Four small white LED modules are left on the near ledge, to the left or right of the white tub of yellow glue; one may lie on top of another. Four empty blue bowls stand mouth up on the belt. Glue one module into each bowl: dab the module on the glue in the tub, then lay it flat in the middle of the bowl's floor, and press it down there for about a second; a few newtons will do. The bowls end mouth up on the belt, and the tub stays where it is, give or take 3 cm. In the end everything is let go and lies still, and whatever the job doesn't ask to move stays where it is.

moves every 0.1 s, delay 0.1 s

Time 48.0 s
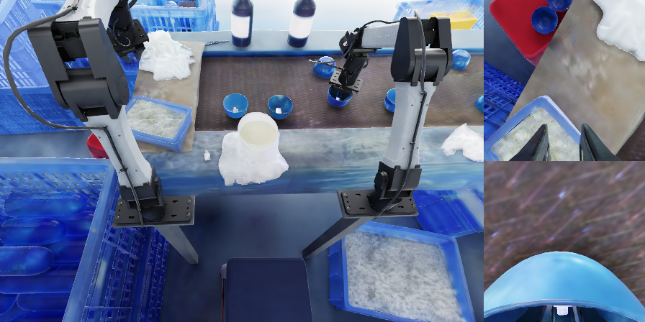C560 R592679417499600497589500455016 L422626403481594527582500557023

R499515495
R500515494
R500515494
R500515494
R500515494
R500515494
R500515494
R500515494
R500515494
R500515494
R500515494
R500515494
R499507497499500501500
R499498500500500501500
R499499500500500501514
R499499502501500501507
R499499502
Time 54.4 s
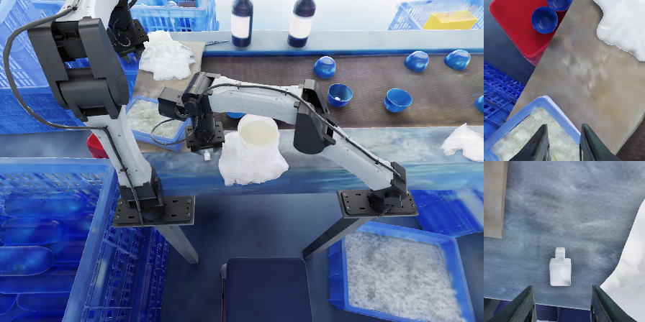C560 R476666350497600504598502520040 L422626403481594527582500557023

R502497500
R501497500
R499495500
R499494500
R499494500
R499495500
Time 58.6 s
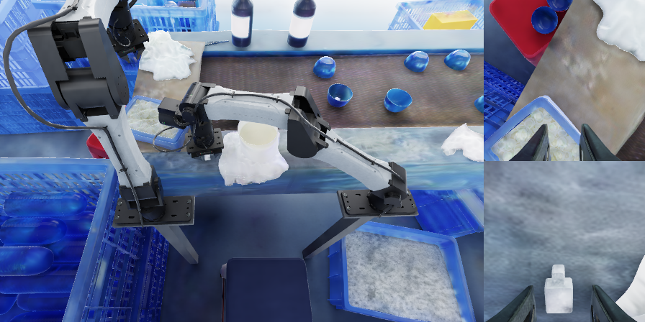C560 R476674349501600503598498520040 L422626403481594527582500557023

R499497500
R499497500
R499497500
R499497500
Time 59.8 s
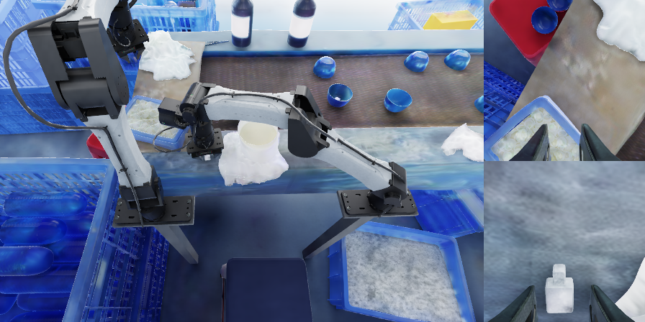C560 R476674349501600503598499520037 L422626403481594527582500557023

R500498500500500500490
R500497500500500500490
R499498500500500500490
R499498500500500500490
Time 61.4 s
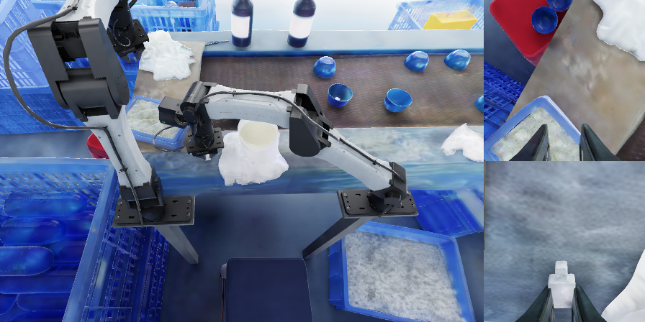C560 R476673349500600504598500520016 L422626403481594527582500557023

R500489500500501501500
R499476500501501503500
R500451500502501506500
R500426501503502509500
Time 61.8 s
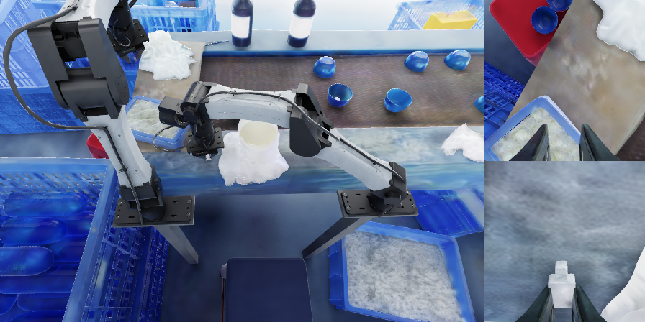C560 R476672349500600504598500519016 L422626403481594527582500557023

R507404503504502512500
R516395504504502514500
R544411506502503504500
R564431510500503496500
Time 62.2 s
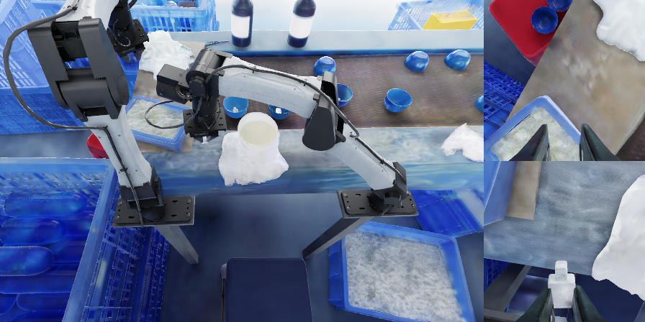C560 R478641349485598508597514519016 L422626403481594527582500557023

R581468515497503488500
R592495519495503483500
R581525517496501487500
R560541515498499494500
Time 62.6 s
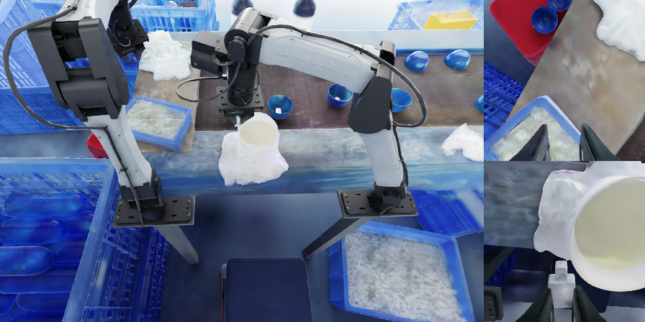C560 R507635353500600503599499512016 L422626403481594527582500557023

R527550511
R500551510502496505500
R484539511503497508500
R484527510503498507500
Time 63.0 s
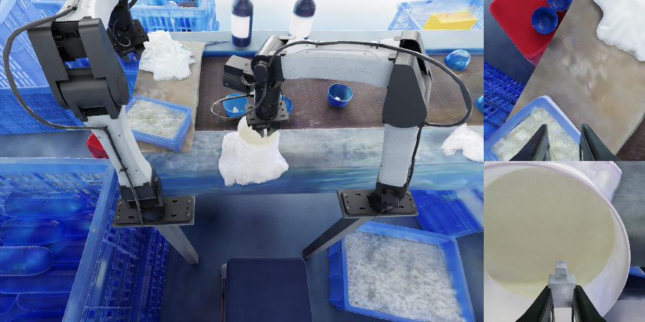C560 R518650353505600501599494512016 L422626403481594527582500557023

R486518509503498506500
R490516507501498504500
R495512505
R497509504
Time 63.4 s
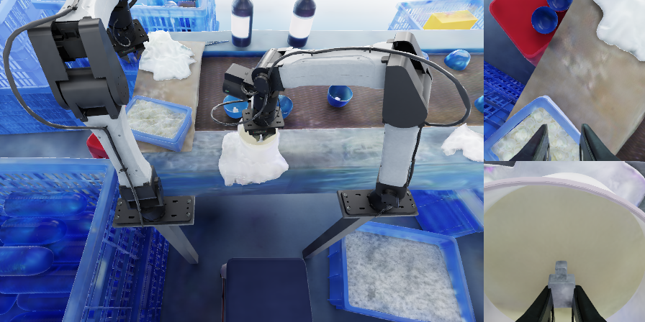C560 R515655355500600504599499513016 L422626403481594527582500557023

R498509503
R498509503
R498509503
R497509502
R497509502
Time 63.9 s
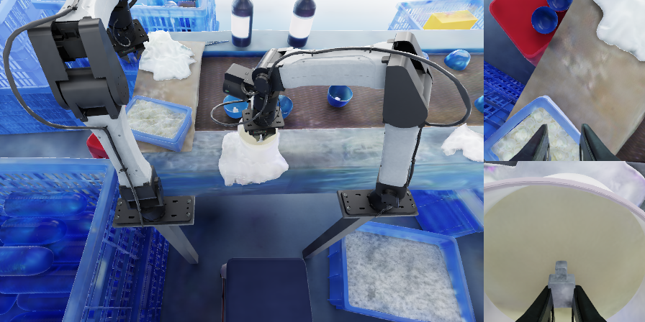C560 R515655355500600504599500514016 L422626403481594527582500557023

R497509501
R498509501
R498509501
R498509501
R498509501
R498509501
R498497501
R498484501
R498463501
R497442502
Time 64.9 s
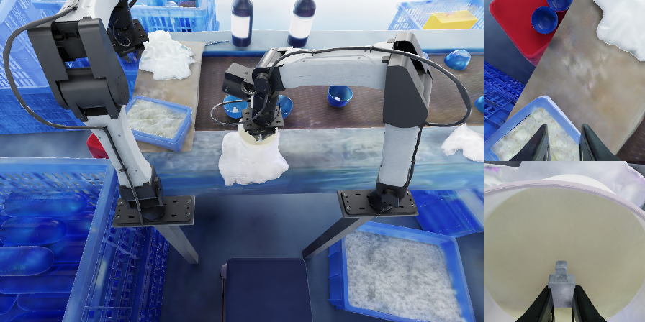C560 R514652355498600504599501515016 L422626403481594527582500557023

R516433506499501498500
R538435509498501496500
R569461517496502493500
R586475523497501494500
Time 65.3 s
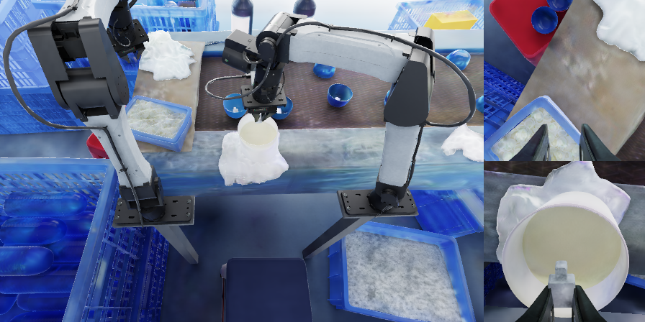C560 R518635361497600505599503513016 L422626403481594527582500557023

R592488526498499496500
R589497527498497498500
R581502528499495499500
R577503531500494501500
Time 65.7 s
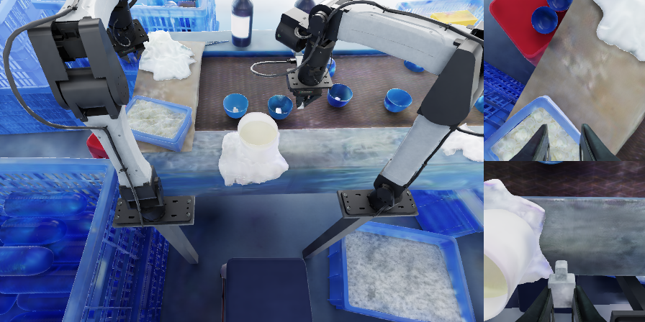C560 R545634370501600503600499507016 L422626403481594527582500557023

R574503532501493502500
R573502533502493502500
R573502533502492502500
R573502533502492502500
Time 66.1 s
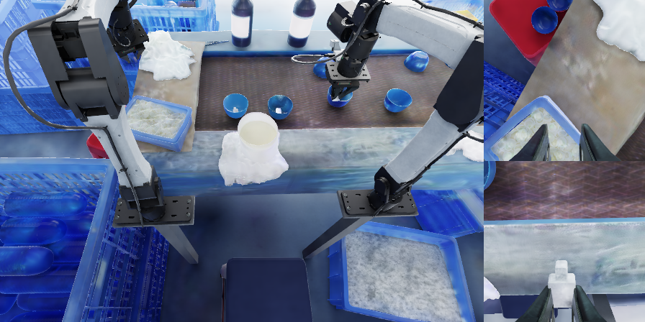C560 R573637381501600502600499504016 L422626403481594527582500557023

R574503533501492502500
R573506533500491501500
R572507536500491501500
R572505539501492502500
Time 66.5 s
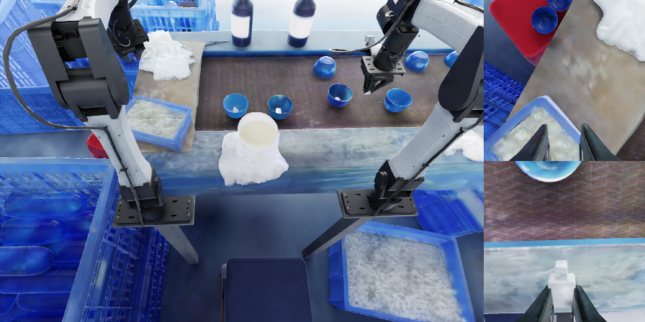C560 R599640391500600502600500503016 L422626403481594527582500557023

R573504540502492502500
R574504539501493502500
R571511536501493502500
R569518533500494502500
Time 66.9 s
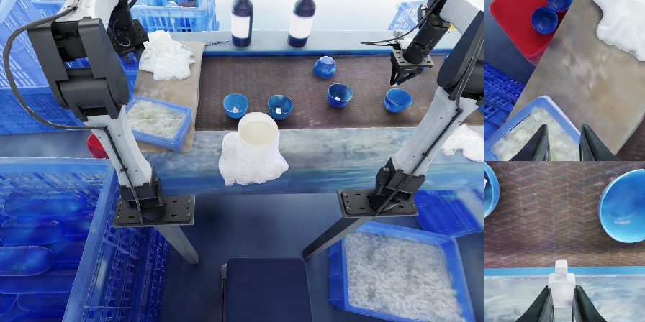C560 R626644405500600504600499504016 L422626403481594527582500557023

R551535522498494503500
R535548516498495503500
R514545507498495503500
R503537507501496502500
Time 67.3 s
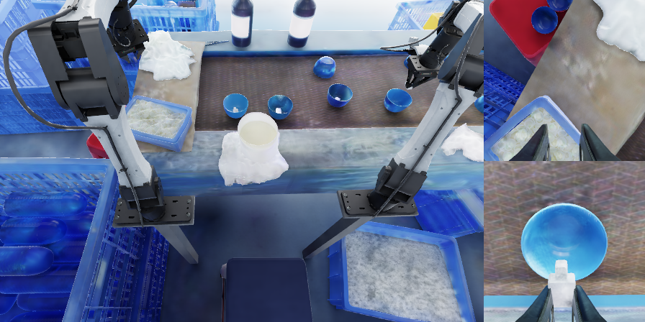C560 R645656411500600502600500506016 L422626403481594527582500557023

R499520505501497502500
R499509505
R499503505
R498502503
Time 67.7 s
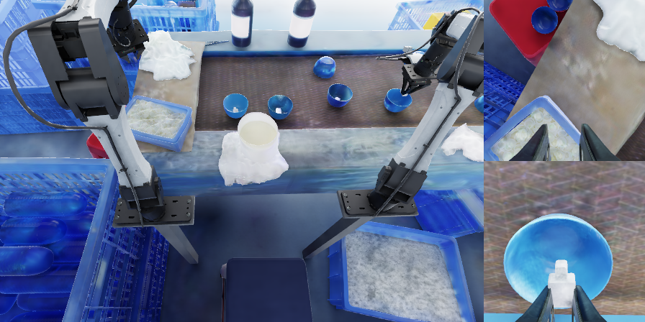C560 R646662412500600503600499508016 L422626403481594527582500557023

R497502501
R496503500499500503500
R497502500
R498501500
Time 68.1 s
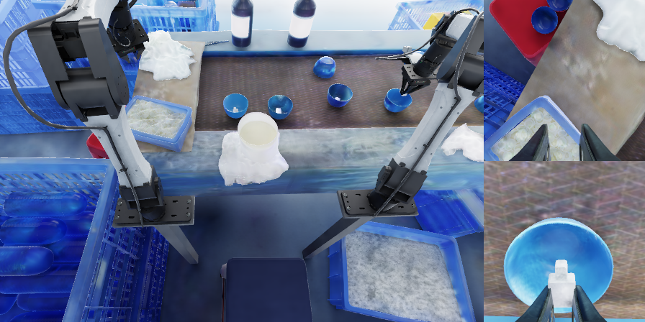C560 R645663413499600503600500509016 L422626403481594527582500557023

hold
R500497500
R500498500
hold
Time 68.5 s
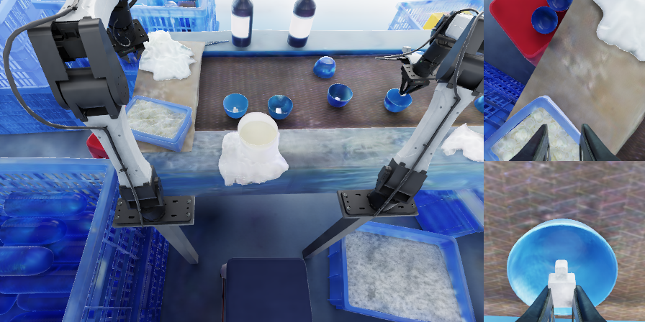C560 R645663413498600503600502509016 L422626403481594527582500557023

hold
hold
R500511498
R500522496
R500536495
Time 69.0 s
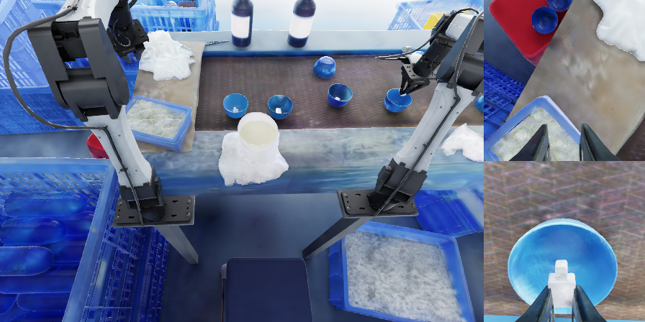C560 R645664413498600503600502509016 L422626403481594527582500557023

R500544496
R501539501
R502532504
R502524503
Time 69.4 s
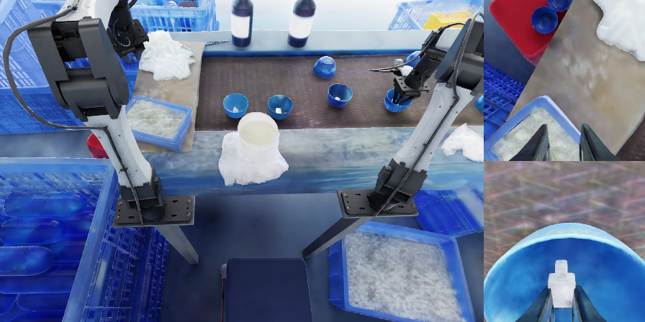C560 R644675410497600501600503509016 L422626403481594527582500557023

R502519502
R500519498500500500500
R498520495
R498518495
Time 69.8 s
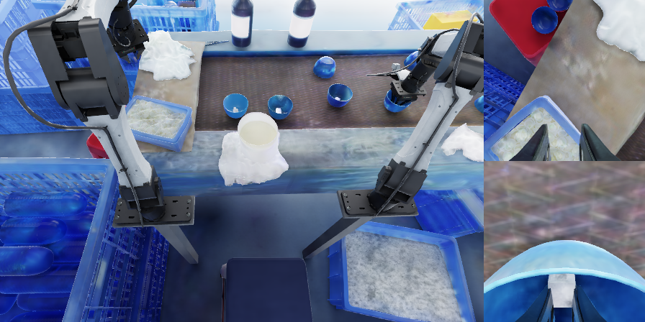C560 R644679411498600502600502509016 L422626403481594527582500557023

R497518493
R497518493
R497518493
R497518493
R497518493
R497518493
R497518493
R497518493
R497518493
R497518493
R497518493
R497518493
R499508496
R500498499500500500500
R500499499500500500514
R501499500501500499508
hold
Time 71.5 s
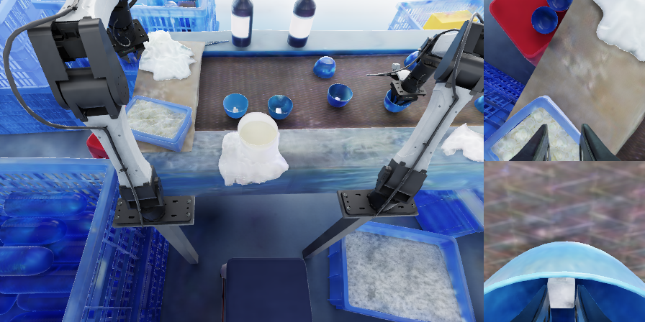C560 R644679411497600503600502509027 L422626403481594527582500557023

hold
hold
hold
hold
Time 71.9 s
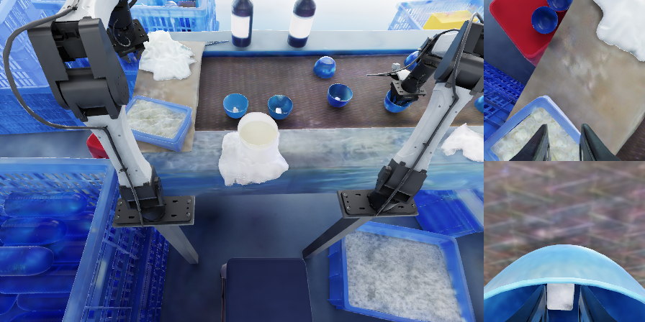C560 R644679411498600503600502509024 L422626403481594527582500557023

R500489499
R500479499
R500462499
R501445500
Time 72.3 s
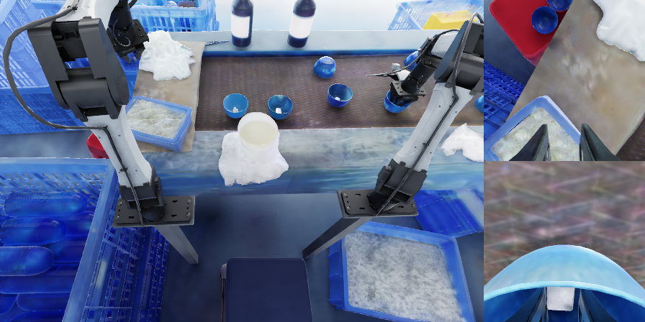C560 R644678410497600501600503509024 L422626403481594527582500557023

R502428503507504498500
R501418501511508497500
R494418486516514498500
R488420474520519499500
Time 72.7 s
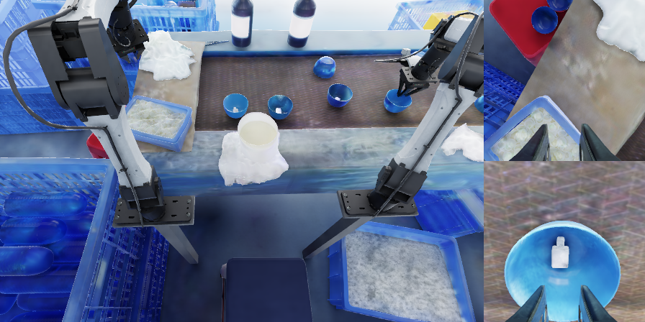C560 R644661412499600508600500506024 L422626403481594527582500557023

R483435463519519501500
R483448464518517501500
R488466476514513502500
R491479484511510502500
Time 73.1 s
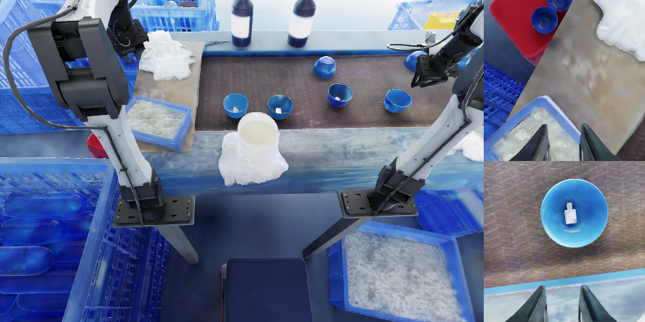C560 R638640397503597525599500489024 L422626403481594527582500557023

R497488496508507501500
R499493500505505501500
R501493504505504500500
R502493504504503500500
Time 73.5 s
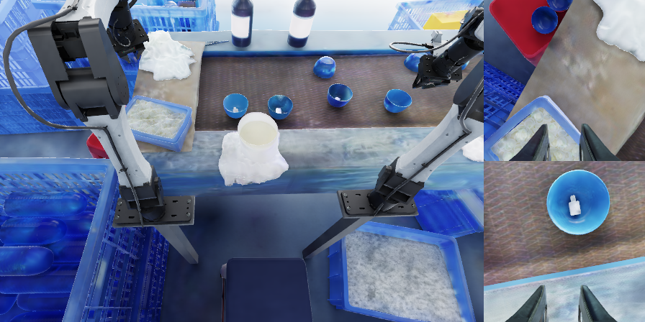C560 R637639395503596528599501485024 L422626403481594527582500557023

R502493503504503500500
R501493503504502500500
R501493502503502500500
R501494502
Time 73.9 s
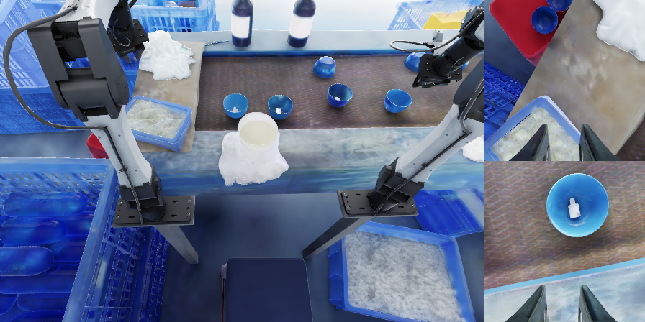C560 R637638396503595530599502484024 L422626403481594527582500557023

R501497501
hold
hold
hold
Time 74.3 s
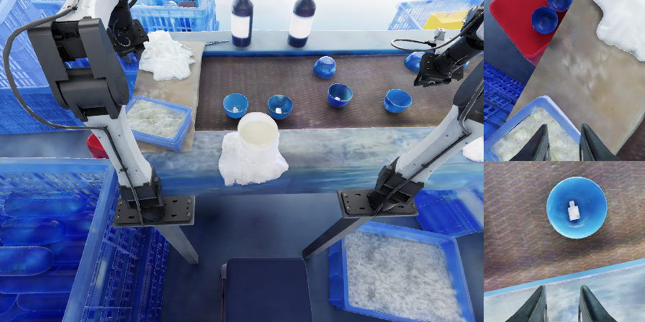C560 R637637396503595531598502483024 L422626403481594527582500557023

hold
hold
hold
hold
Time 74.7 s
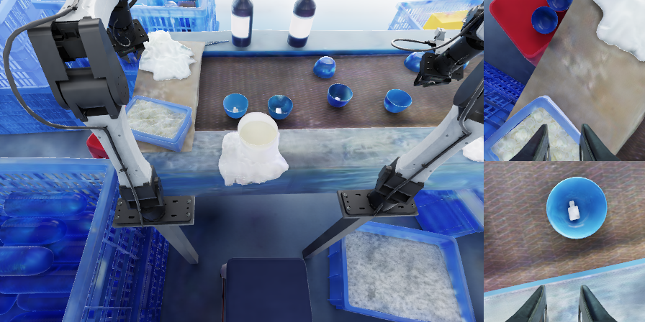C560 R637637396503595531598502483024 L422626403481594527582500557023

hold
hold
hold
hold
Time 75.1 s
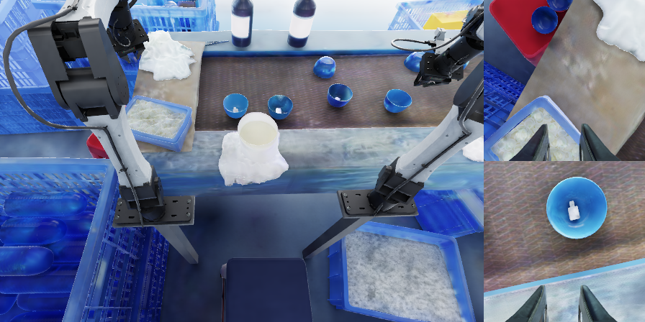C560 R637637396503595531598502483024 L422626403481594527582500557023

hold
hold
hold
